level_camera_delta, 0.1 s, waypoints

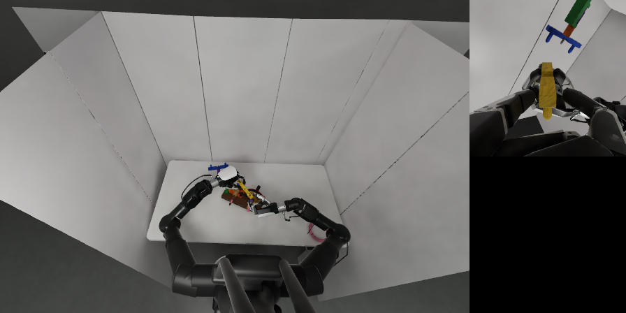R 106 957 510, -59 -9 80, -72 50 -48, 28, tips -8 125 177, -6 175 177, -9 119 109, -35 125 113, -59 129 105. L 54 947 579, 62 78 -7, 71 -53 46, 17, tips 7 131 179, 7 170 177, 12 121 112, 39 124 115, 64 129 106. Camera 1200, 1 77 64, 100 -1 0

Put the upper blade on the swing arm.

R499499501500500500506t500500500i500500500m500500500r500500500 L499500500501500500483t500500500i500500500
